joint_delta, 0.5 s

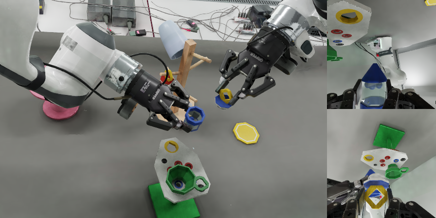R joints 71 -8 -31 -127 45 117 78, 293 -74 348, -41 57 -71, -84 -54 4, 38. L joints -26 9 -13 -130 -83 109 -34, 267 5 282, -49 -82 -29, 83 -55 14, 41. Camera -116 197 787, 63 -19 -75, -13 -98 14

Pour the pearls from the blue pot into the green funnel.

R514469500268623661304462 L474501480525607490644460
